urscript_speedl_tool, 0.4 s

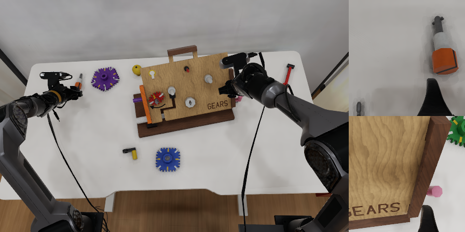R 177 693 412, 12 89 43, 98 -19 11, 42. L -469 814 501, 1 72 69, 100 0 -2, 45. Camera 873, -5 91 41, 100 6 0

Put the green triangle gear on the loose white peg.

speedl(in_tool([0.028, 0.092, 0.059, 0.06, -0.09, 0.25]), a=5) # right
rq_move(144) # right
speedl(in_tool([0.000, 0.000, 0.000, 0.00, 0.00, 0.00]), a=5) # left
rq_move(141) # left
